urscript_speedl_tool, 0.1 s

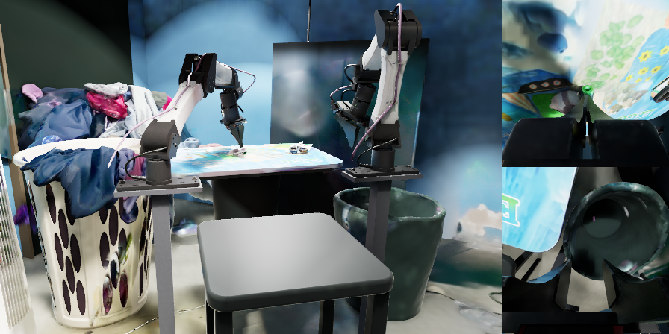R 365 226 1281, -20 94 28, 81 0 59, 48. L -41 252 1390, 20 97 14, 94 -23 24, 0. Camera 286, 0 24 97, 100 0 0

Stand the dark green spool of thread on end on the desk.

speedl(in_tool([0.003, 0.004, -0.005, 0.00, 0.00, 0.00]), a=5) # right
rq_move(113) # right
speedl(in_tool([0.000, 0.004, -0.009, -0.04, 0.01, 0.00]), a=5) # left
rq_move(255) # left
